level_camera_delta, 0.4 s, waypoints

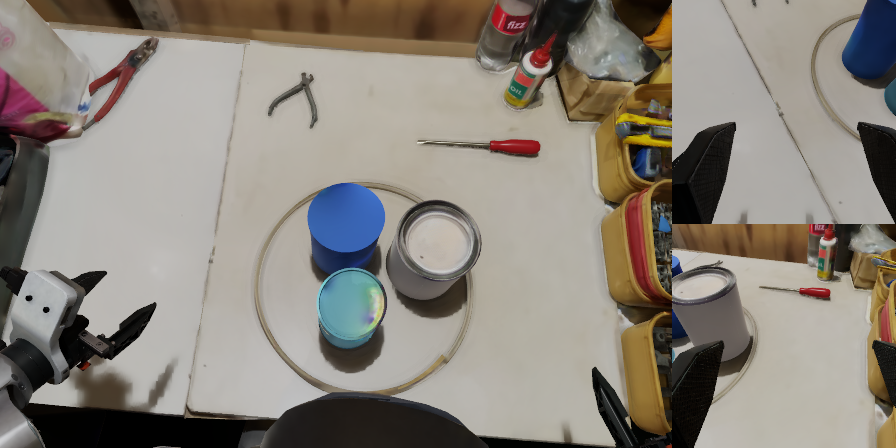R 311 531 23, -24 25 94, 97 3 24, 82. L -236 543 105, 43 59 68, 86 -4 -51, 68. Camera 732, 0 95 32, 100 0 0

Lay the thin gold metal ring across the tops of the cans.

L582596605505534498471
